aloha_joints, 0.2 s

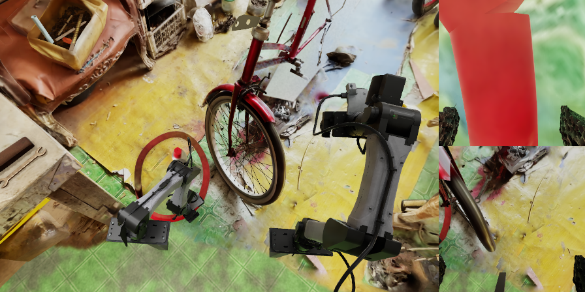R joints -13 77 100 -84 -6 -13, 278 -323 798, 49 1 -87, 3 -100 1, 94. L joints -27 207 82 48 6 20, 187 160 15, 15 -20 -97, -74 -68 3, 76. Camera -126 -2 1424, 45 2 -89, 6 -100 1
[-0.478, 3.604, 1.428, 0.840, 0.099, 0.342, 0.81, -0.225, 1.347, 1.743, -1.465, -0.106, -0.230, 1.00]

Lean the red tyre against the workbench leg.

[-0.482, 3.609, 1.433, 0.834, 0.074, 0.343, 0.38, -0.225, 1.347, 1.743, -1.465, -0.106, -0.230, 1.00]
